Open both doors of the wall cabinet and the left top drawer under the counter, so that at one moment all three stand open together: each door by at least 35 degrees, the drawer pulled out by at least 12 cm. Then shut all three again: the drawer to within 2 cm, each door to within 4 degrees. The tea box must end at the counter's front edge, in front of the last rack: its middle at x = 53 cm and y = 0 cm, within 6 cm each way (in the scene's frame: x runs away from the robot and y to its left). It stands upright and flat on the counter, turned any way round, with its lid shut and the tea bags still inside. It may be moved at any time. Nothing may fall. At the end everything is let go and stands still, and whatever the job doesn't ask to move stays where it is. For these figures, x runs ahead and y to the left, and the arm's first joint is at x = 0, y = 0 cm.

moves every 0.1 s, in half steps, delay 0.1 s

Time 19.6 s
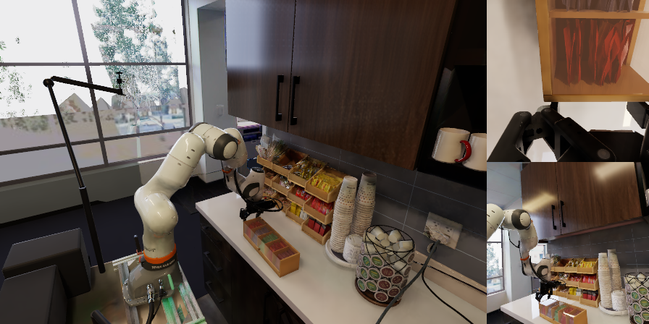C521 R509718567491599513411498454080e467572492

R505466458
R492454482
R484424496
R480400500
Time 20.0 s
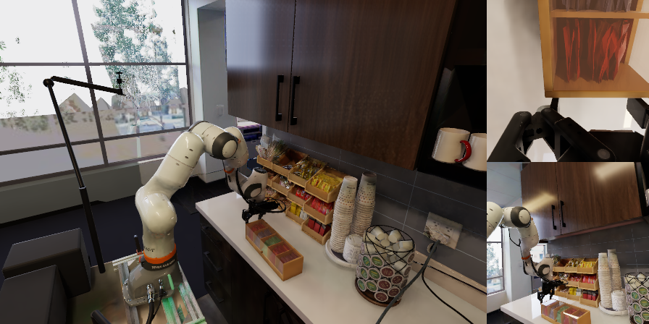C521 R511716564492599514411499454080e466570489

R480394496
R482398490
R484428482498506500500
R484458478498506500500
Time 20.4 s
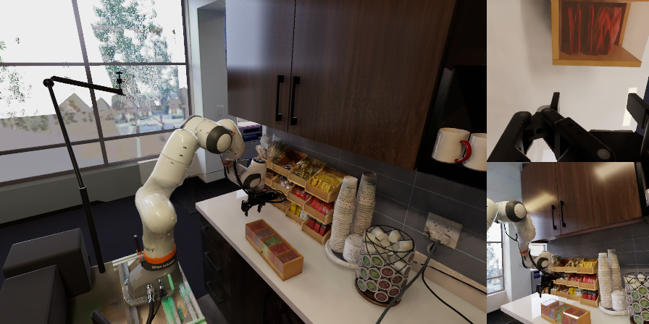C521 R510701568493599514412500452080e461564487

R485480476498508500500
R486492478498508502500
R488494480498508502500
R490492482500508502500
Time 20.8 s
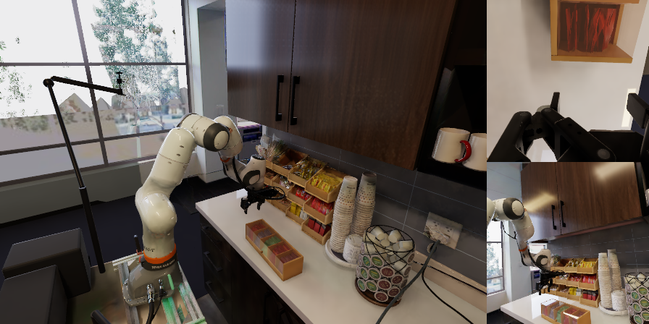C521 R509700567492599513412500452080e459561485

R494490484500508500500
R496490488
R500492492
R502496498
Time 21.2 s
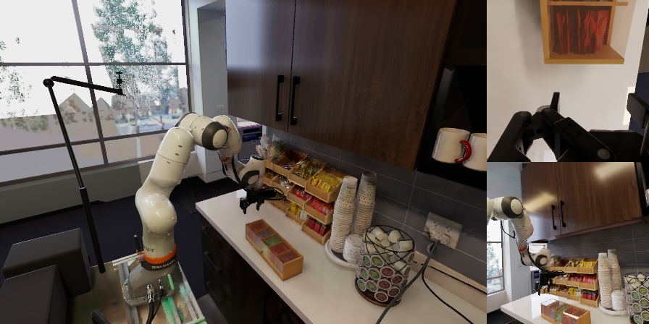C521 R508699565492599513411499455080e458560485

hold
R504504502
R504504504
R502504504
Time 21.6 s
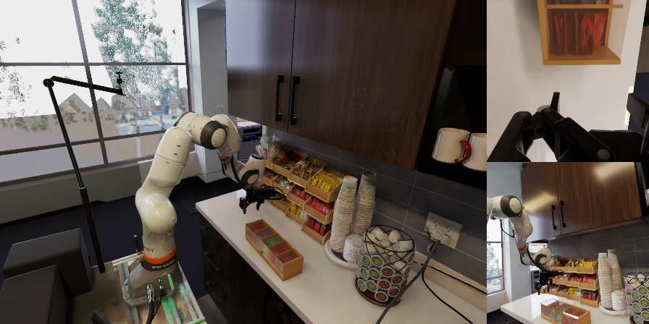C521 R508698564493599513411499455080e457559484

R502504506
R502504506
R500504504
R500504504
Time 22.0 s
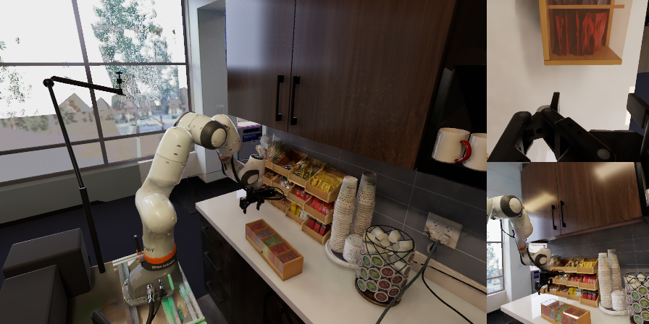C521 R508698564493599514411500455080e457560484

R500504504
R500504502
R502504502
R502504502
hold
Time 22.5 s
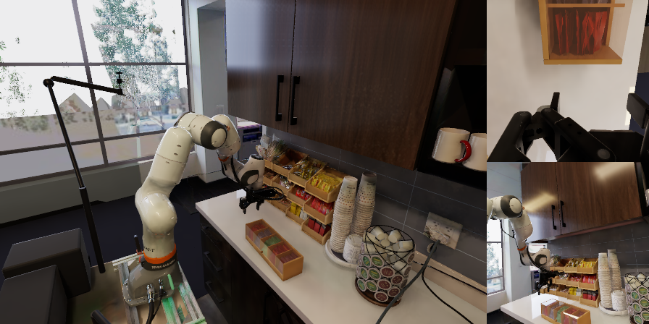C521 R508699564493599514411500455080e457560484

hold
hold
R502498502
R502498502
R480500510498498496469
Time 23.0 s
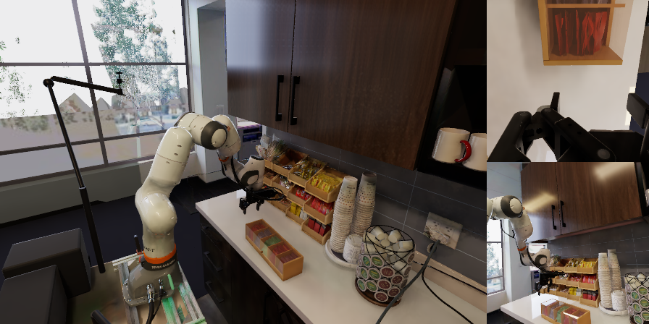C521 R508699564493599514411500455080e457560485

R460502517496496490469
R433504524494496484472
R414506522492496480483
R404504516490494478493
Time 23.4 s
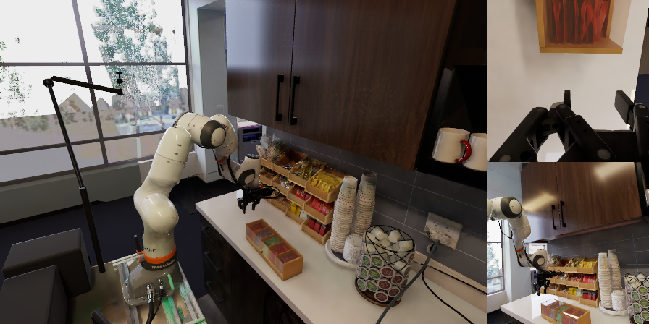C521 R503700569496599513411503454052e455560487

R402498510489494476500
R406492506489496474500
R408490506489496474500
R432488498492498480500
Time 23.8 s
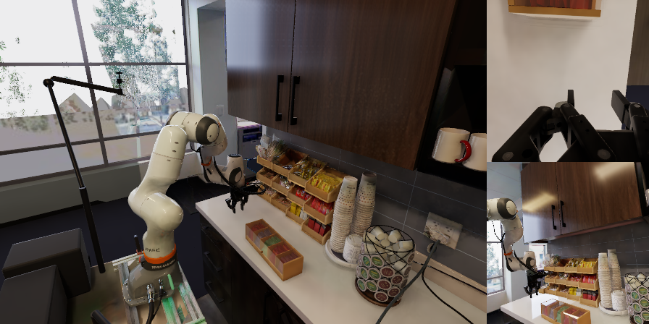C521 R487702575508599507414511450048e446559493

R432488500494498480500
R432490500494498480500
R422492502492496478500
R434494499494498482500
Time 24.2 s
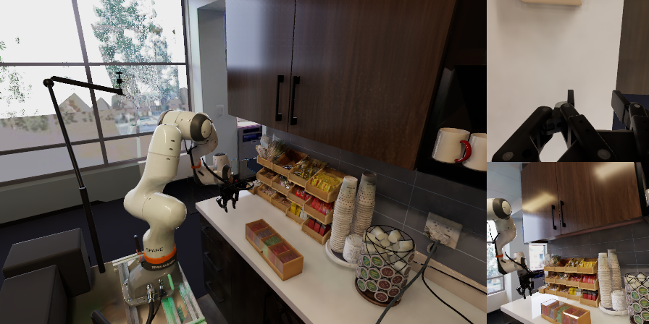C521 R478702578516599505416516448048e439558496

R432494500492498482500
R434492499490498480500
R428494502489498476500
R444492501492498480500
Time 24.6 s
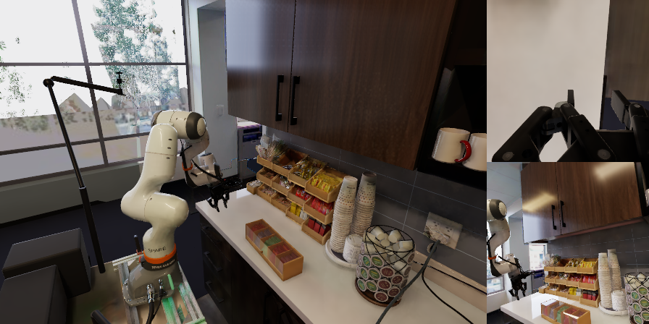C521 R464703581525597502419522445049e432558499

R442492507492498478500
R442494511491498476500
R434496517489496474500
R448498515492498478500
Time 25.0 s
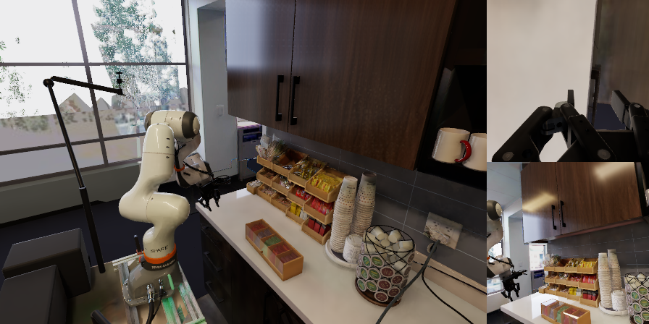C521 R452703583533594499422527443049e426558501

R446506521494498478500
R447512523493498476500
R439518527493498472500
R453516523495498476500
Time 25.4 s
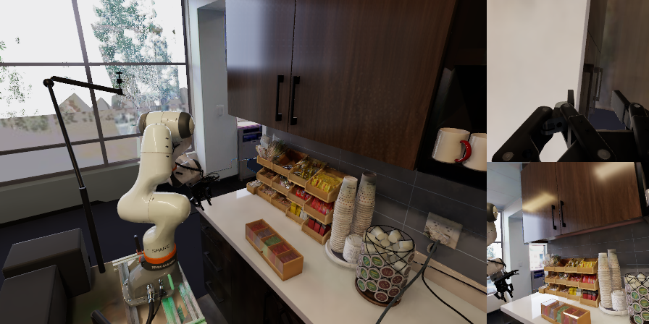C521 R443703586540592498426531441049e420560504

R451526529499498474500
R455536533503500472500
R451546537505500468500
R463538531505500474500
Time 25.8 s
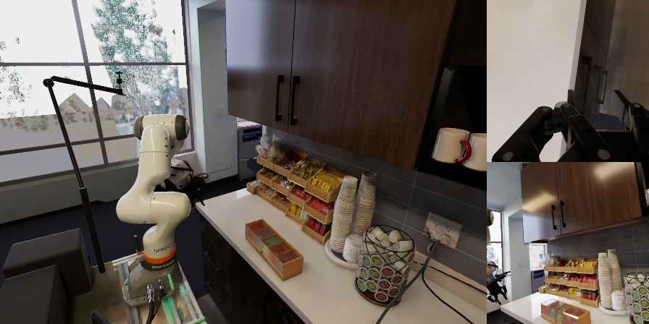C521 R432708590551586498431540440049e413565510

R469550533509500472500
R479558536515502470500
R481568540519502468500
R483582542523502465500
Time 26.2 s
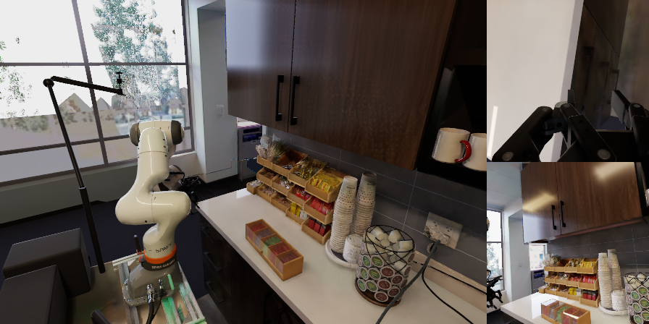C521 R425715594561580503436551442049e405574516

R487590542527502465500
R493586542527502467500
R499588542529502469500
R501588544531502469500
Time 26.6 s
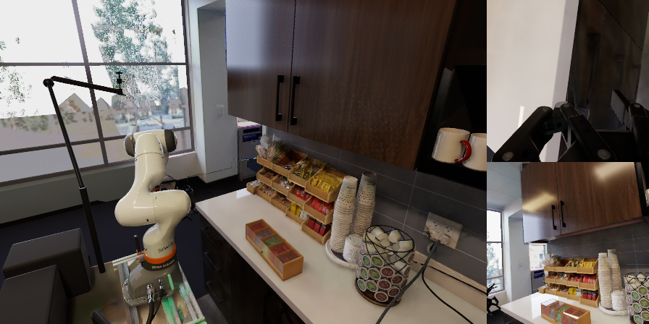C521 R422727597570571510443564449049e396585522

R503584544531502471500
R503586544531502471500
R503590546533502471500
R505586544531502473500
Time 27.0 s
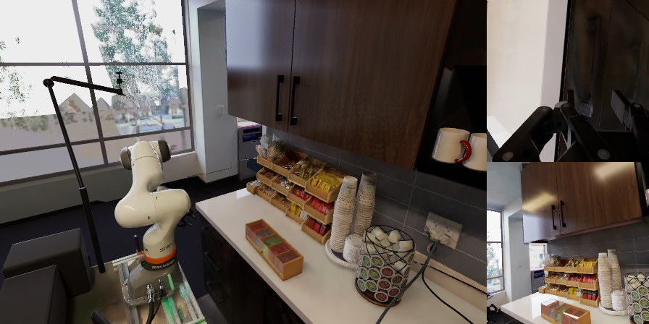C521 R421739601578560518450577460049e388600525

R517588546529500473500
R529588549527500475500
R533572545522500480500
R547564545518500484500
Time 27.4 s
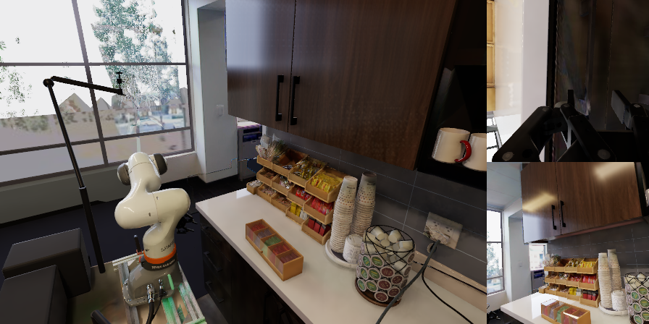C521 R422751605584549524459586470049e382617526

R555554541514500488500
R549538535512500492500
R551532529508500494500
R549526525506500496500
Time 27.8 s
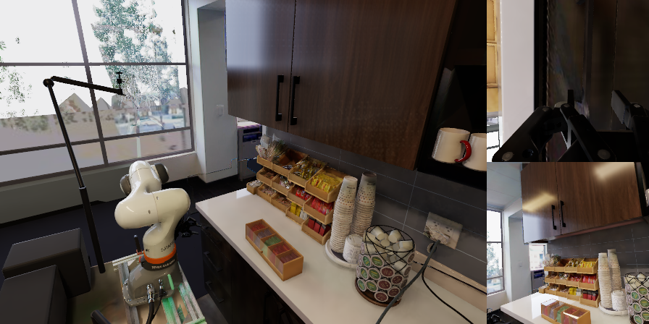C521 R428758609586543527463590475049e383630527

R546522521
R542520517
R536520515
R532520513
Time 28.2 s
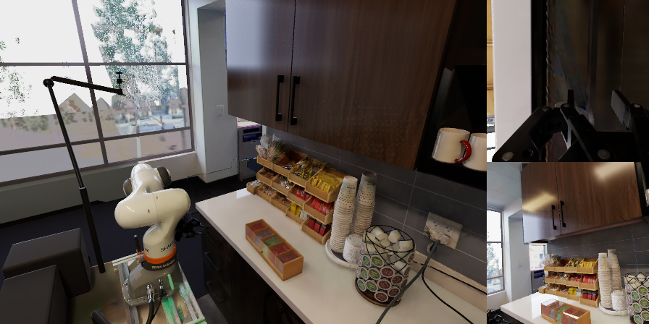C521 R433760612587541527465591476049e385634527

R530520513
R530520511
R530520511
R530520511
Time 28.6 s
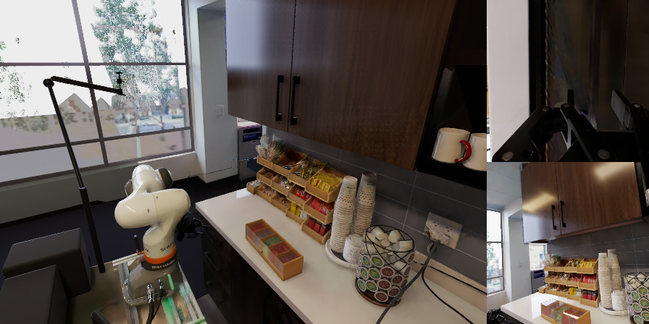C521 R435761613587540527465591477049e387636528

R524518509
R520516508e528510509
R516514506e526508507
R514512504
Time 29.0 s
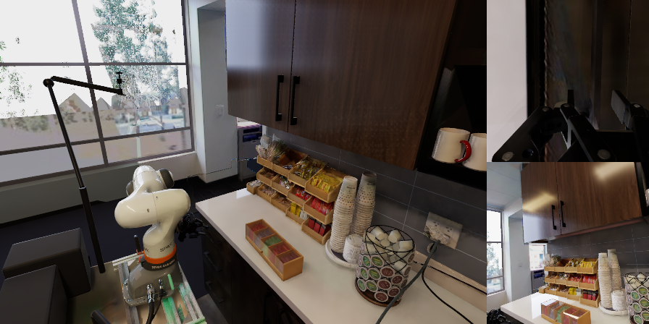C521 R437762614587540528466591477049e388637528

R512512500
R510512498
R510510498
R508506498
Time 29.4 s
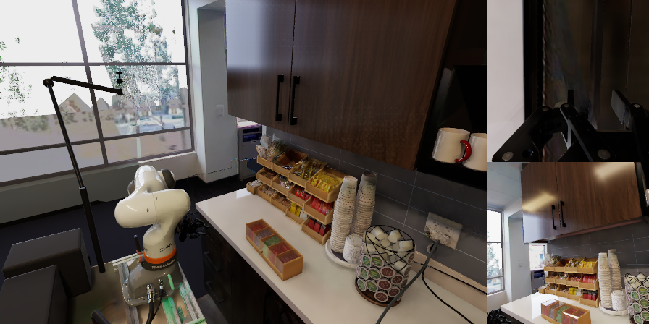C521 R438764614587541528465591476049e390637529

R504502498
hold
R496496498
R496496500
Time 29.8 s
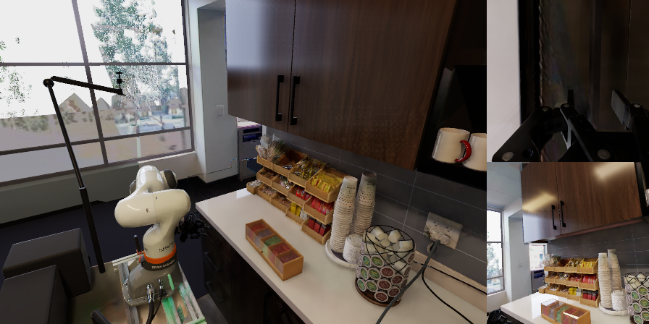C521 R439764614587541528464590477049e391638529

R498496500
hold
hold
hold
R500500500500500500460
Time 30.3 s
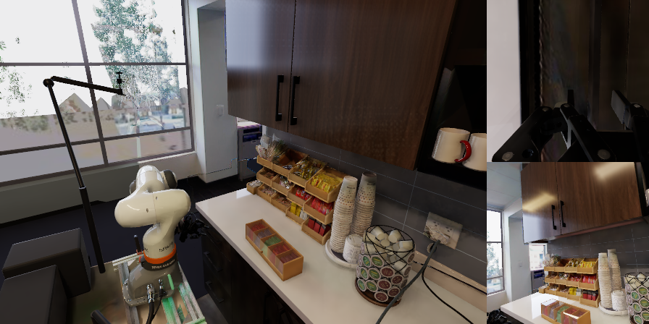C521 R439764614587541528464591477049e391638529

R498502500500500500460
R500502500500500500460
R500502500500500500466
R500502500500500500476
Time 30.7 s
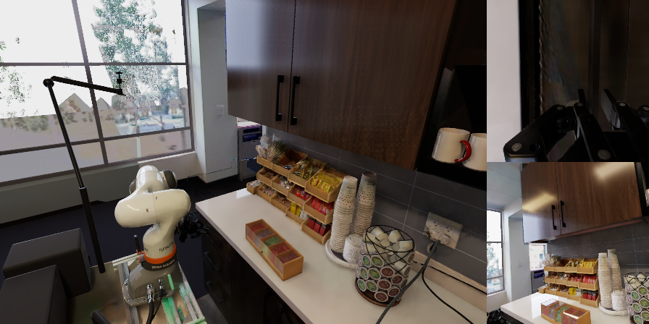C521 R438764614587541528464591477015e391638529

R500502500500500500486
R488502490500500500488
R476502483500500500488
R455502469500500500488
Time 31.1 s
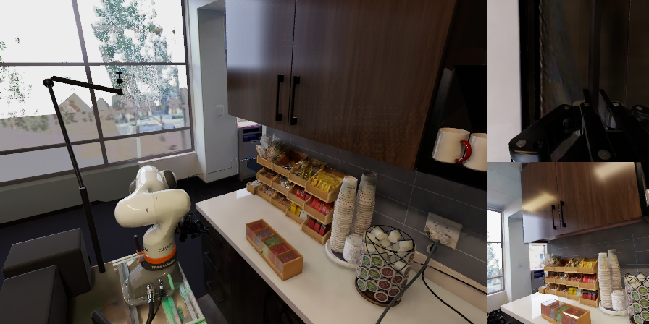C521 R438764614587541528465591477013e390638529

R435502455
R415502444
R402502434
R396502430496502506490
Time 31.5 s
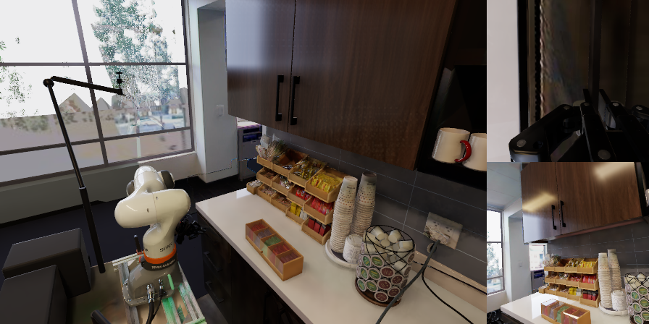C521 R432764610588537529468592478013e386638527

R394504428496502508490
R396504430494502508490
R404504434494502510490
R421504446494502510490
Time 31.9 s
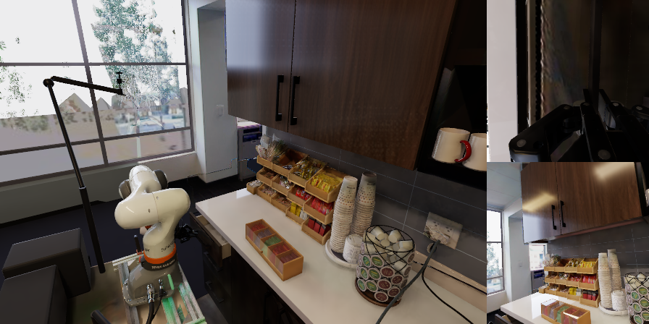C521 R420764602588537529469593479013e380636525

R433504453494502510490
R443504459494502510490
R449504465494502510490
R453504467494502510490
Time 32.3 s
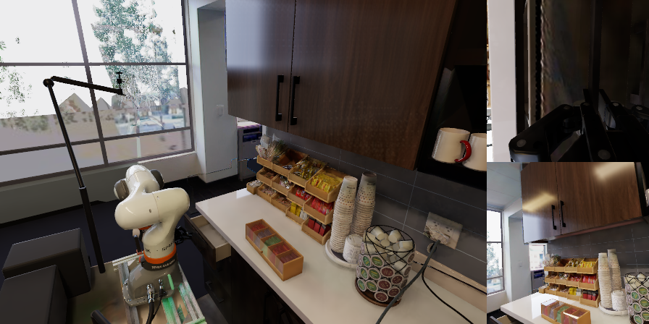C521 R414764598588537529469592479013e377635523

R457504469494502510490
R459504471494502510490
R459504471494502510490
R459504471494502510490
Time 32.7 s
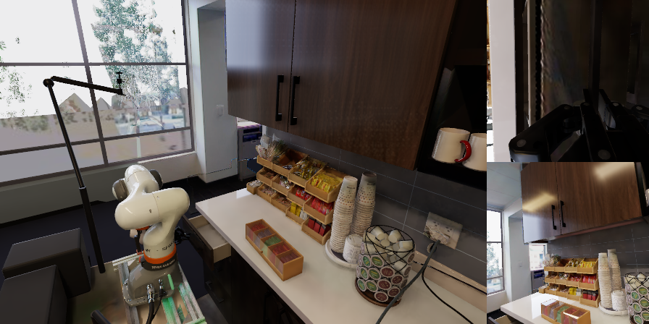C521 R410764596588537529469592479013e375634522

R457504469494502508490
R461504471494502508490
R465504475494502508490
R469504477494502510490
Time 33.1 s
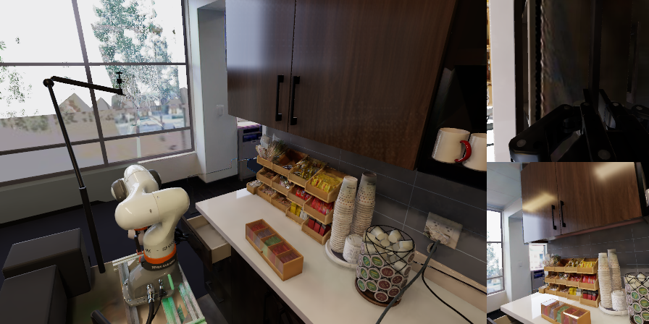C521 R408764594588537529469592479013e374634522

R476504481494502510490
R478504482494502510490
R478504482494502510490
R480504482494502508490
